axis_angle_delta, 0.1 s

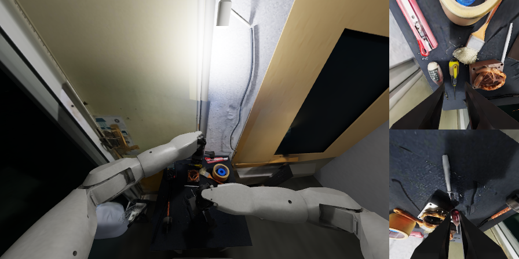R 352 33 73, 14 6 -99, -40 91 0, 17. L 614 38 82, 0 0 -100, -98 20 0, 40. Base. Camera 155 60 751, 76 0 -65, 0 -100 0

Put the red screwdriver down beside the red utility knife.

right position: 2.5 -0.8 3.0; rotation: -0.01 -0.11 -0.99 14.2; gripper: 0.0
left position: 0.2 0.4 5.7; rotation: -0.31 -0.90 -0.30 1.3; gripper: 5.6
base: 0.0 0.0 0.0
